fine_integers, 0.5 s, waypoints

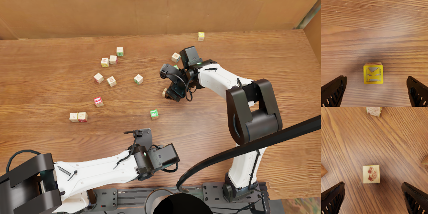R 408 -69 62, 23 42 -88, 87 -50 -1, 80. L 149 44 53, 41 3 -91, 9 -100 1, 80. Camera -16 5 815, 42 -3 -91, -5 -100 1
40845,-6863,6194,-24403,-14012,-6157,7966,14900,4437,5279,-30573,-1414,-6620,7976

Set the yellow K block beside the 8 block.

40845,-6862,6188,-24403,-14012,-6155,7848,15158,4914,2338,-30258,-1763,-6426,7944
